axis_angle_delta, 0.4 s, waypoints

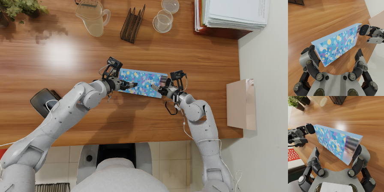R 451 -192 114, 57 59 -56, 33 -80 -50, 113. L 465 -27 113, 43 -69 -57, -50 -72 49, 113. Camera 303 16 921, 9 -16 -98, 3 -99 16

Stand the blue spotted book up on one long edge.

right position: -5.3 1.4 1.3; rotation: -0.07 -0.99 0.09 13.9; gripper: 11.0
left position: -5.8 -0.6 1.4; rotation: -0.19 -0.97 -0.13 14.1; gripper: 11.0
